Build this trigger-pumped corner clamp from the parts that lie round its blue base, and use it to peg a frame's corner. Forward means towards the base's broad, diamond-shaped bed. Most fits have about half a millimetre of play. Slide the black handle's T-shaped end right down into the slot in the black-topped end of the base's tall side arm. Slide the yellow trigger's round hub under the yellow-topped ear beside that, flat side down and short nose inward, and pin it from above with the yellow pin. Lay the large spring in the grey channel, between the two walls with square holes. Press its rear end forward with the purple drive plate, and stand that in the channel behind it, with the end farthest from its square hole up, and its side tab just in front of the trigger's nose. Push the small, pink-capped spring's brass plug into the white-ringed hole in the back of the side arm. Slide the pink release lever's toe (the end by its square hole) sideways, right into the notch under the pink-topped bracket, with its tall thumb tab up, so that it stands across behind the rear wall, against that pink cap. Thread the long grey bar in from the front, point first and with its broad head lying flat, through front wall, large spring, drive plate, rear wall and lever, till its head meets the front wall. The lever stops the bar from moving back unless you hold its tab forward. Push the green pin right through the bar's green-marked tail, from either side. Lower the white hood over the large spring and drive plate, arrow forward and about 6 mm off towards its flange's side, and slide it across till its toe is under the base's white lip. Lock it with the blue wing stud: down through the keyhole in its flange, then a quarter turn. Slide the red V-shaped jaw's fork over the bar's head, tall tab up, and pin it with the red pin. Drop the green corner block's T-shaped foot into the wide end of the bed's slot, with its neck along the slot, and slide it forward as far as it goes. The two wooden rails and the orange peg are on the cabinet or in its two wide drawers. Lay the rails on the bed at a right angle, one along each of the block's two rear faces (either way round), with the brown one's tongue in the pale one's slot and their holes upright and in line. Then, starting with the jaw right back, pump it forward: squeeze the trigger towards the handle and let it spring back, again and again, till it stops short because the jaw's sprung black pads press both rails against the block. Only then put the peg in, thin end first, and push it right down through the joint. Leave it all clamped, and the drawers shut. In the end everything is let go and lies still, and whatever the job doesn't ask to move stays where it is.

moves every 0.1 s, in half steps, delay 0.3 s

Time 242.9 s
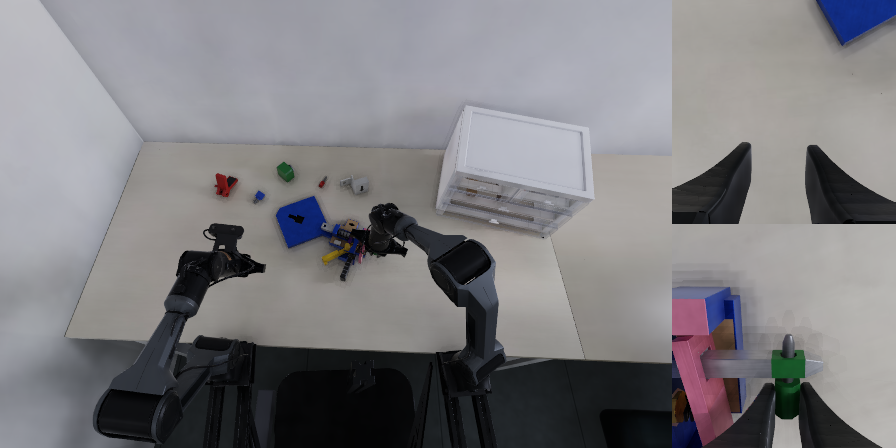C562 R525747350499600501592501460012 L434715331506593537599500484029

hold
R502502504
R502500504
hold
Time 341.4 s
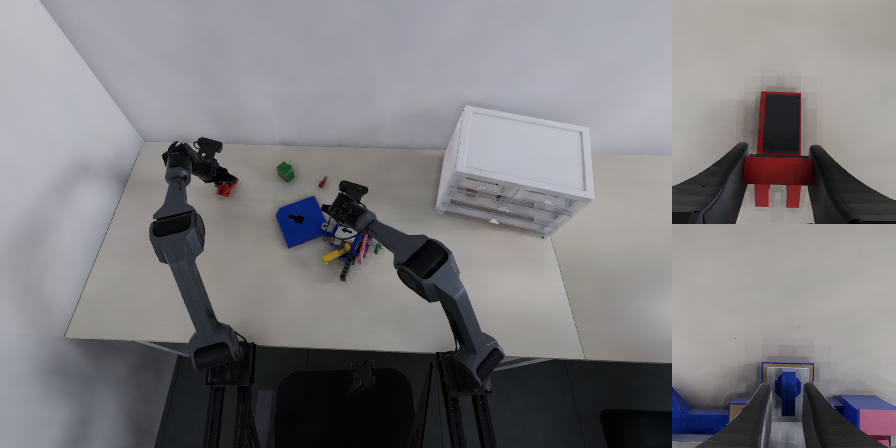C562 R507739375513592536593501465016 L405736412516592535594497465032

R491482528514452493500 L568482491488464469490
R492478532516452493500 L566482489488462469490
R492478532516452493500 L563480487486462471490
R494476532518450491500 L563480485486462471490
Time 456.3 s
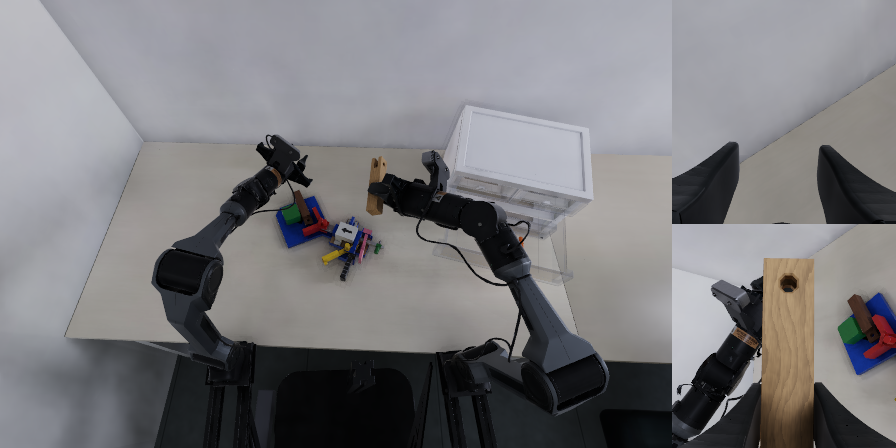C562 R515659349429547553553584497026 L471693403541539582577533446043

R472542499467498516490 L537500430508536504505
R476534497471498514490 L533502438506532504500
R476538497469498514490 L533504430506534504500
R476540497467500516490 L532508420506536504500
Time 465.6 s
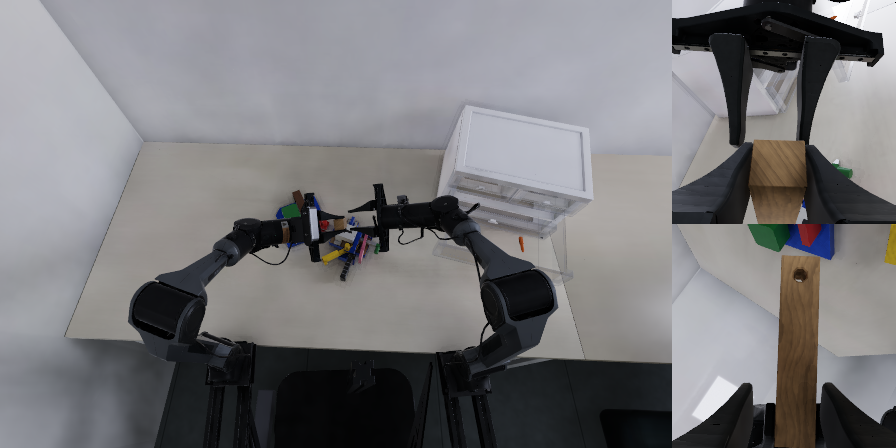C562 R505698353412544517509551414037 L500695349591533527509549413026

R504502496
hold
hold
hold
R516500503510500494500 L495476482508500496490
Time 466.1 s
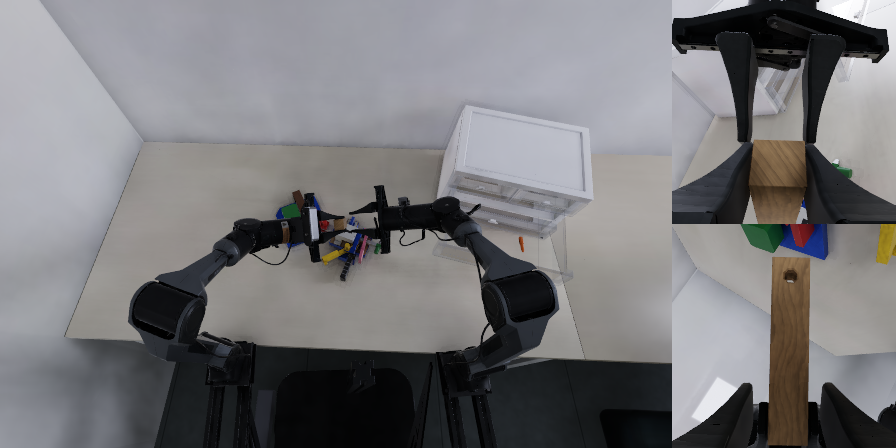C562 R505698352412545516510550414037 L500695349591533527509549413026

R532498506517498489500 L488454465514500493490
R545496510525498485500 L484436455520500493490
R532498508521498487500 L488448467516500493490
R542498508527496483500 L483452479514492491490
R559498511533496478500 L477452485509486490490
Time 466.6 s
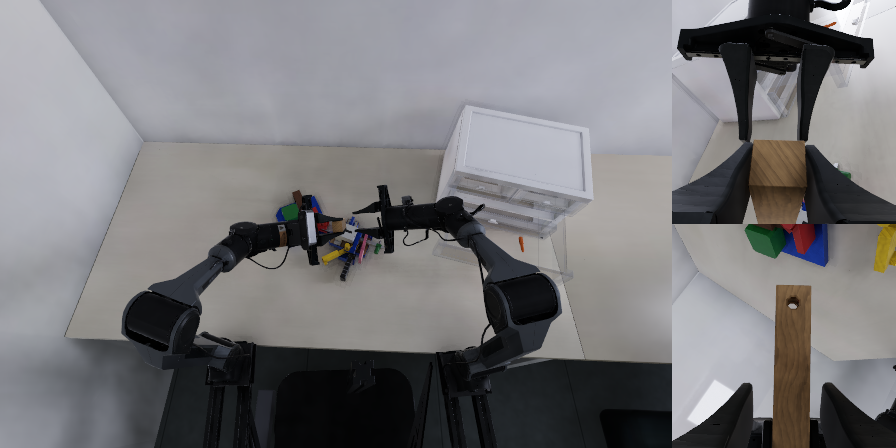C562 R508698352413547518511553416037 L499691346591530529510552415026

R577502516539496472500 L469460518499474486490
R583506518538494468500 L467470552489466485490
R585514520536494464500 L462486572481460483490
R585518522534492464500 L458492580477456483490
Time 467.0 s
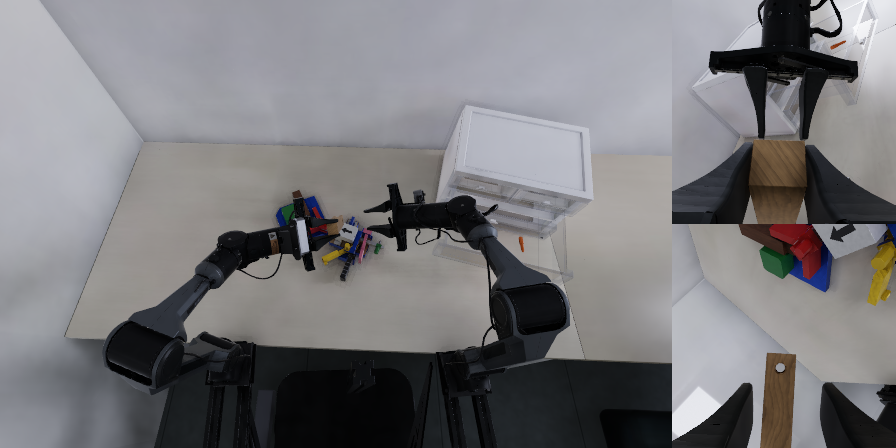C562 R516697353417551523518563425037 L496682341591523534515558420026

R561514519525494473500 L467496564483468487490
R561518523523494473500 L467500560483470489490
R567520527523494471500 L463500560481468487490
R566518529523494473500 L467500558483470489490
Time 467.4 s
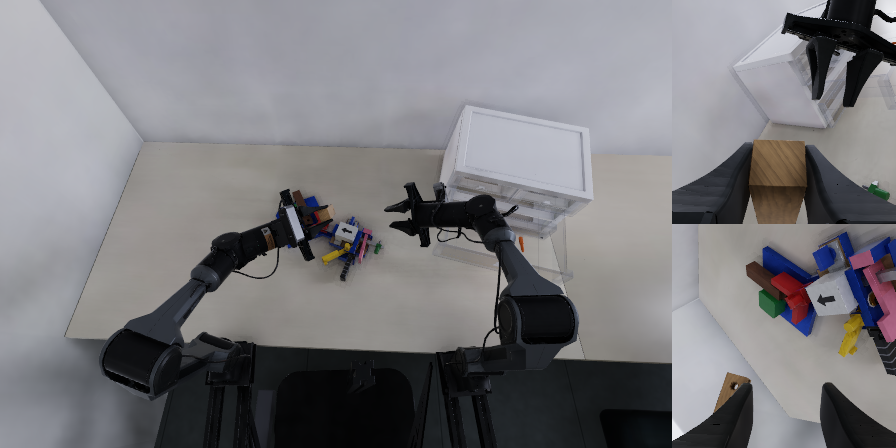C562 R529698355425559530531571436037 L492679348586519547533551421026

R572520528523494471500 L463500558483470487490
R578522530520494469500 L461502558481470487490
R578524530518494469500 L461504554481470487490
R584526528518492467500 L459506554481470485490
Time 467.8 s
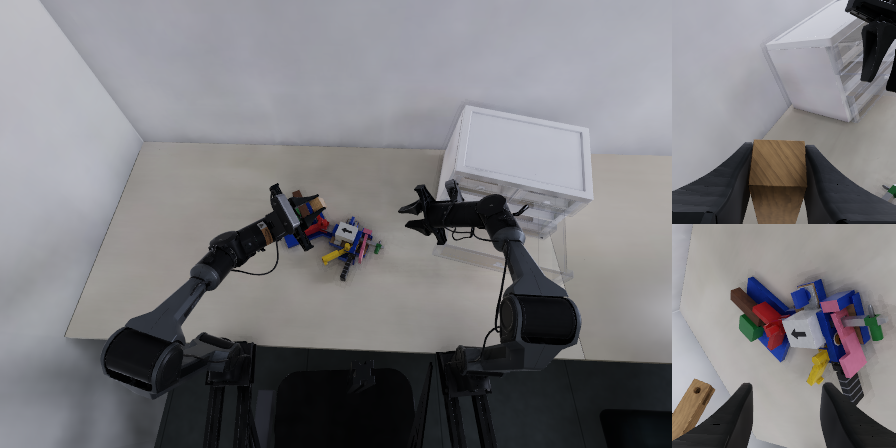C562 R540702357434567533544571446037 L486680356578519560549541423026

R587528526516492467500 L457506552483470485490
R585526526516492467500 L458506550483472485490
R587526524514490465500 L456508548483472487490
R591524519514490465500 L456508548481470485490
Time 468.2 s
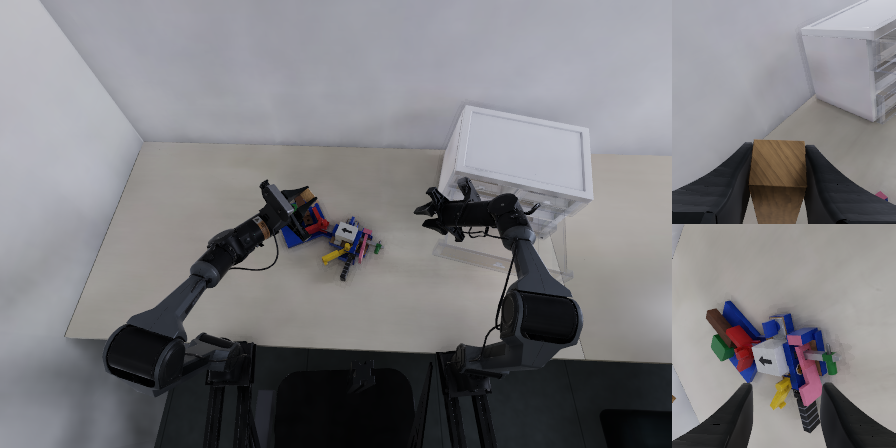C562 R552706359442574536557567453037 L480681363569520569563530428026

R593524517512490465500 L456510546481470485490
R595522515510490465500 L454512542481472485490
R597522511510488465500 L454514540481472485490
R599522509508488466500 L454514538481472485490
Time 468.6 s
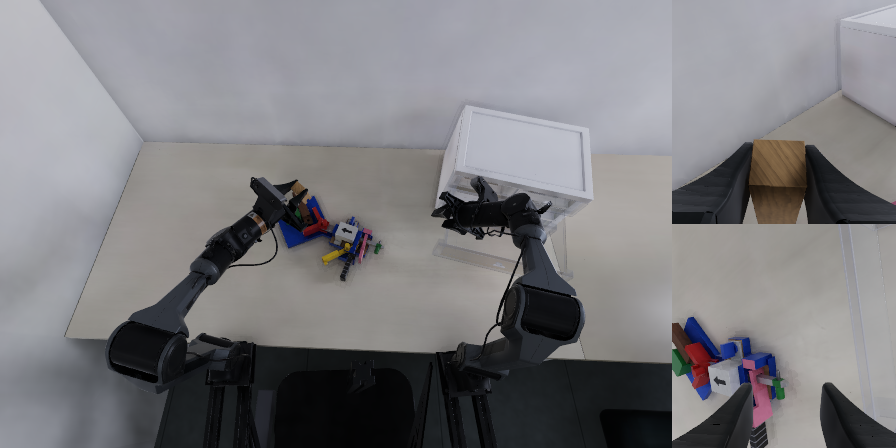C562 R565710359453580537570559460037 L474682369560522577575519436026

R569516511509492474500 L467508530487480489490
R569514509507490474500 L467510528487480489490
R578514504505490472500 L465512528487478489490
R594516499504488468500 L459514530485476487490
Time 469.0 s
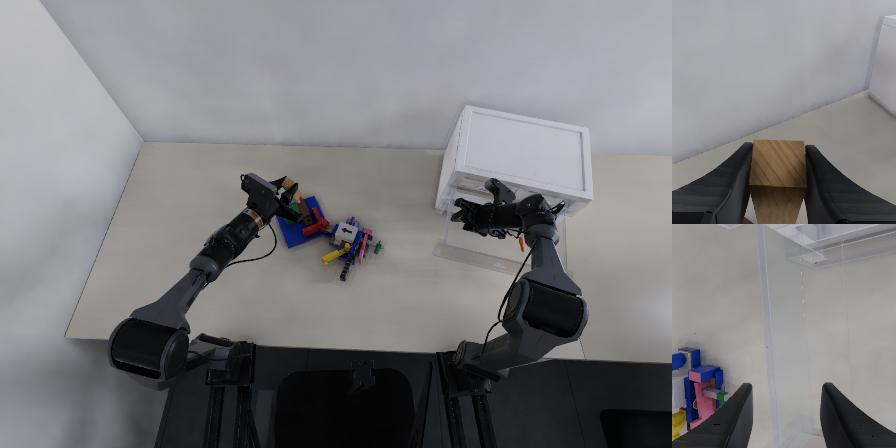C562 R579713359464586536581548466037 L468684373550525583584507446026

R572512502505490476500 L467512526487482489490
R572512500503490476500 L467512524487482489490
R578512498503488474500 L465514524487478487490
R592514493500486470500 L459516526485476487490
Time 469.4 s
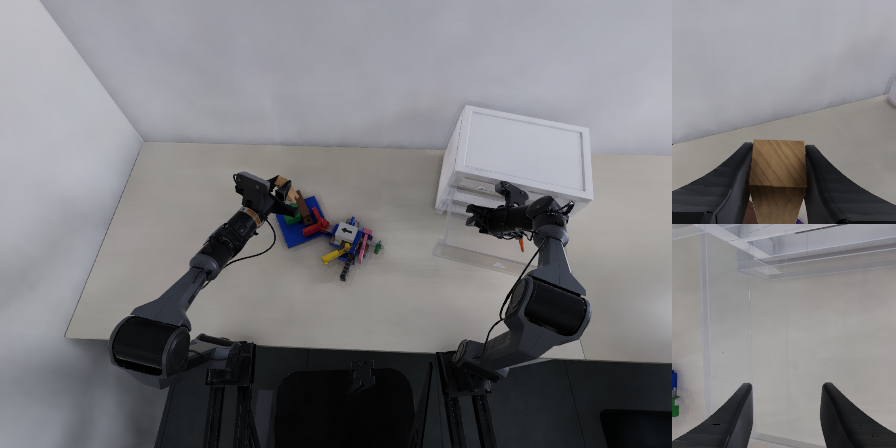C562 R590716357473590535588538471037 L463687376543529586590498456026

R572510498503488476500 L467512522488480491490
R574510494501488476495 L467514520488482491490
R579510488499488474495 L465516520487480487490
R591512483496486470500 L461520520485476485490
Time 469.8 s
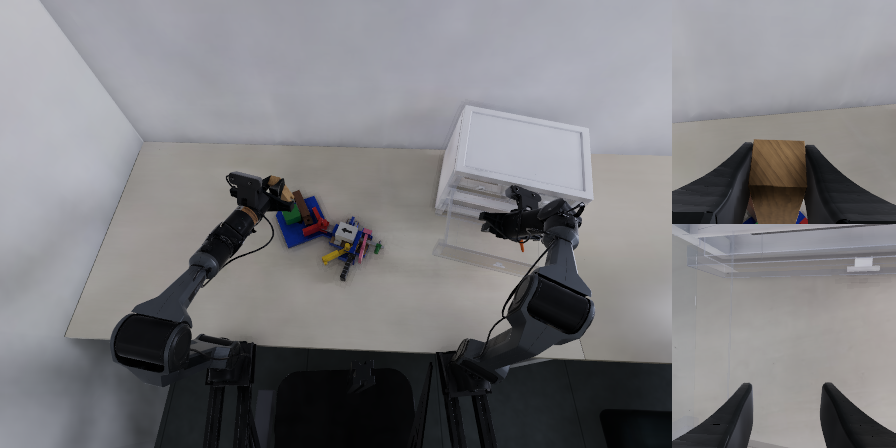C562 R601718353481593532593527476037 L458689378536532588593489466026

R572508490499488476500 L469516518487482489490
R572508488499488476500 L471516516487482489490
R577506482497486474500 L469516514487480487490
R591508475495484472500 L465522514485478485490
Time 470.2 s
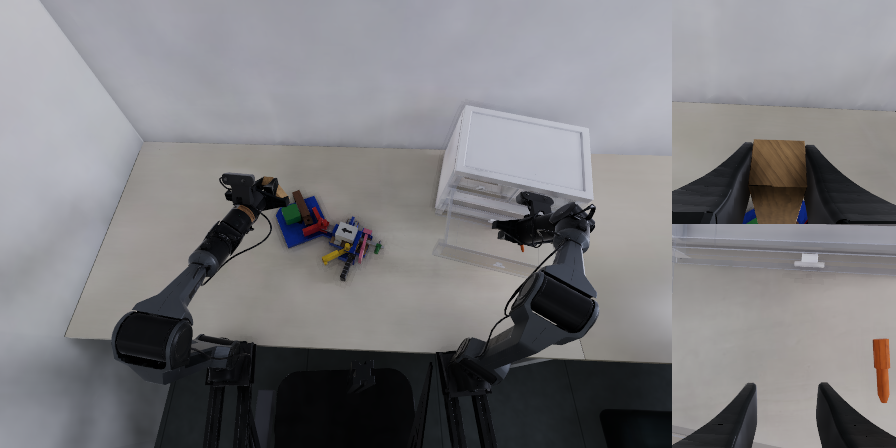C562 R610719350488595529597518481032 L454691380530536588595481475026

R573506484497488476500 L471516514487482489490
R546504498499492484500 L465522512483478487490
R525500511503496490500 L459528512481472481490
R517500515504496494500 L452536508477468475490
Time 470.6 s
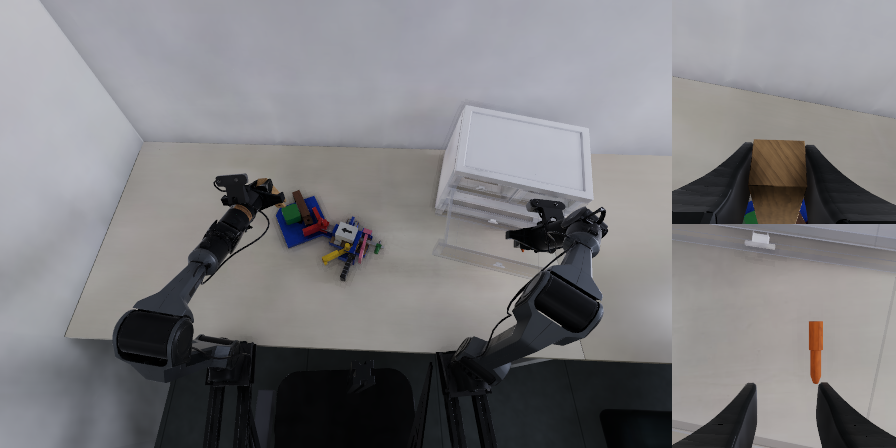C562 R622721344497597524599506488032 L449695380523541588595472489026

R515500515504498494500 L452542506475466473490
R515500515504498496500 L456542502473466473490
R513498511 L458540500473466471490
R506498508 L462540496475466471490
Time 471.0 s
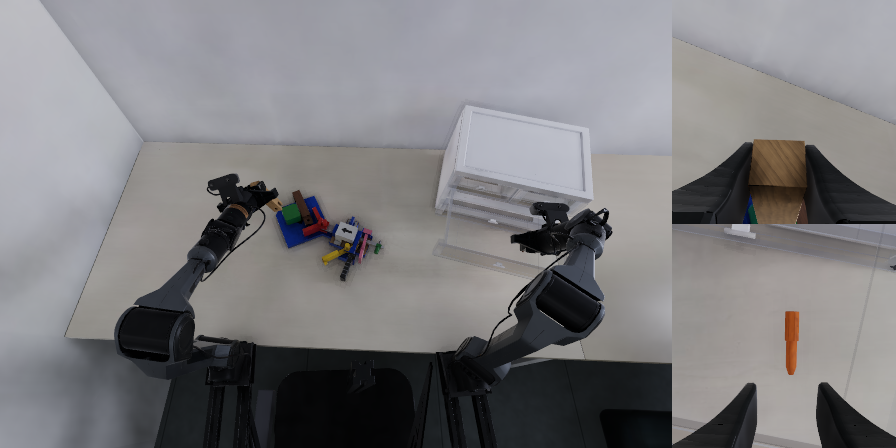C562 R625721343500597523599503490032 L444699381516548586593464503026

R504500504 L464542494475466471490
L470542492474466469490
L471540489474466469490
L477538487474468469490
